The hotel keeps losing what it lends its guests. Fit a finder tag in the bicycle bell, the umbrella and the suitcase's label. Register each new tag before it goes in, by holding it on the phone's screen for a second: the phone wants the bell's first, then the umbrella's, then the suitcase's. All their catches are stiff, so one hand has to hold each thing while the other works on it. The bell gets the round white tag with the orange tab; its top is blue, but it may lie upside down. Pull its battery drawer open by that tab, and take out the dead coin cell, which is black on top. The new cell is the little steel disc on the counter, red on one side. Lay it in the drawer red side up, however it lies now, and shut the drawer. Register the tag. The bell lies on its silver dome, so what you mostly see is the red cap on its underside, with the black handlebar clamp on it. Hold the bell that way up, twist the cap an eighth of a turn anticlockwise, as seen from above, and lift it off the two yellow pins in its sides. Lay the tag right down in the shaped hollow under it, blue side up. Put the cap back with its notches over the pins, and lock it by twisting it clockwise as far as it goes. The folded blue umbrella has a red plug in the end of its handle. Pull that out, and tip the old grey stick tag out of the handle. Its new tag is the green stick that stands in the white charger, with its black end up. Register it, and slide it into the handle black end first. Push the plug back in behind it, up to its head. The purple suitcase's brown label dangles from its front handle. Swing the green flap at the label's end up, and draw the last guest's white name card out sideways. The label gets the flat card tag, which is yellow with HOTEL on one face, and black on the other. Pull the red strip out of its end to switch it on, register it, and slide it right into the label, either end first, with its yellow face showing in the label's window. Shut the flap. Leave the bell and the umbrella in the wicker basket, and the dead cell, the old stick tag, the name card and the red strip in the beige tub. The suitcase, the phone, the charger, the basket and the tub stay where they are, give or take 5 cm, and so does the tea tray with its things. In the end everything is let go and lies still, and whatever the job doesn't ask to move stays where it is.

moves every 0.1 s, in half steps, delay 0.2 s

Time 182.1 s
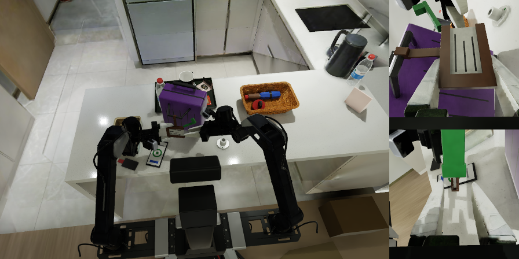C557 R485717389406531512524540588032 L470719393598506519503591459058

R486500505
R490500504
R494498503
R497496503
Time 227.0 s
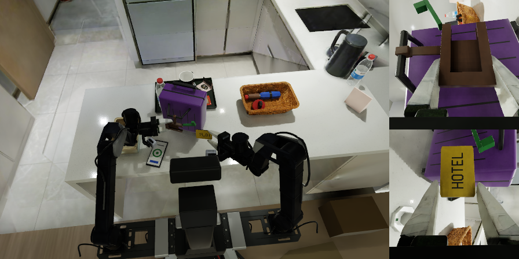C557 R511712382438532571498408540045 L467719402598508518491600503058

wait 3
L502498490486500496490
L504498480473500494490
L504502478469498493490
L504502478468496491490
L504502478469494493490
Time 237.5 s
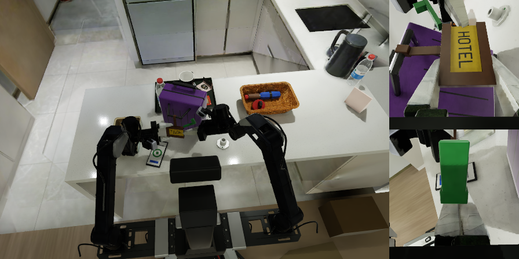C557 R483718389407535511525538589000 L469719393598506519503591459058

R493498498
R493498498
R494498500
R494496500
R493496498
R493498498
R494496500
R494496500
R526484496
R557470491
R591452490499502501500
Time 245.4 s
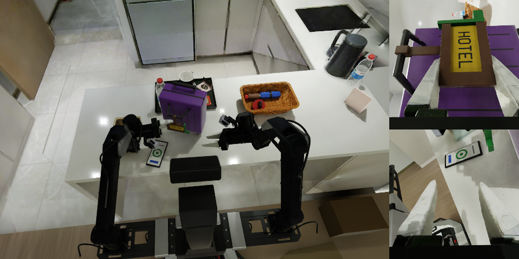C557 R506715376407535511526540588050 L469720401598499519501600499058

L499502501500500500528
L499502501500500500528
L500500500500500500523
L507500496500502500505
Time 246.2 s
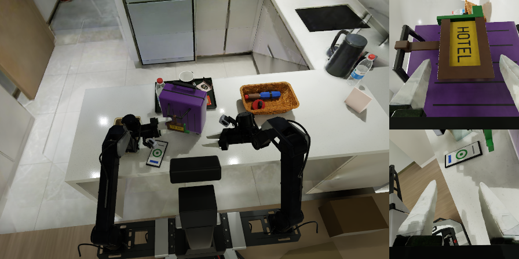C557 R506715376407535511526540588050 L468720402598499520501600499085

hold
L473498494
L447498489
L424502488
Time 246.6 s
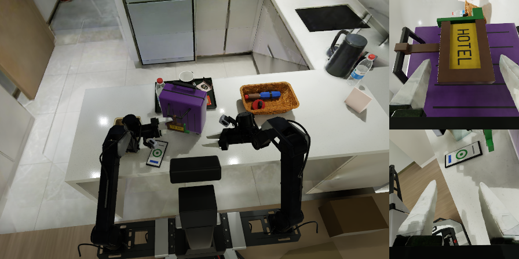C557 R506715376407535511525540588050 L468720401598499519501600499085

L417498489
L440498490
L462498494
L479498495
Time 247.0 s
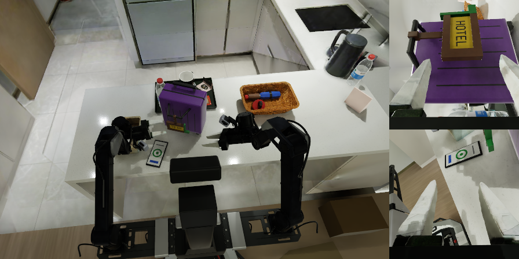C557 R506715376407535511525540588050 L456721399598499519501600499085

L486498496
L490498498
L492498500
L496498498
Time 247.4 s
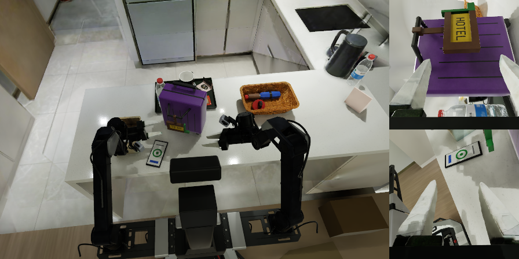C557 R506715376407535511525540588050 L452721398598499519501600499085

hold
hold
hold
hold
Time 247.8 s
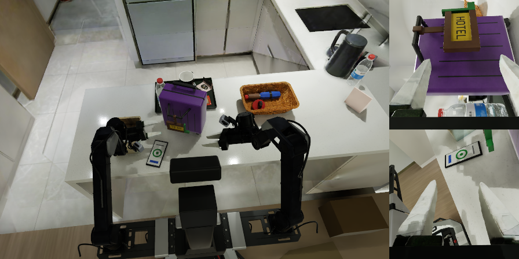C557 R506715376407535511525540588050 L452721398598499519501600499085

hold
hold
hold
hold
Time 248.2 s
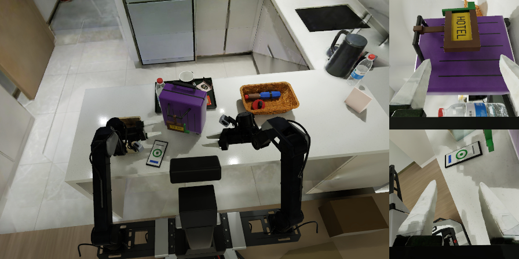C557 R506715376407535511525540588050 L451720398598499520501600499085

hold
hold
hold
hold
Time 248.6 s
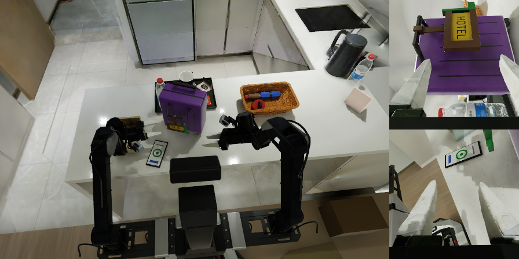C557 R506715376407535511525540588050 L451720398598499520501600499085

hold
hold
hold
hold
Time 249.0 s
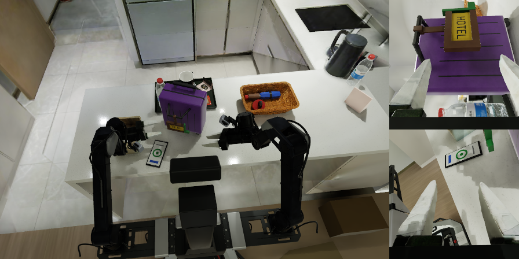C557 R506715376407535511525540588050 L451720398598499520501600499085

done
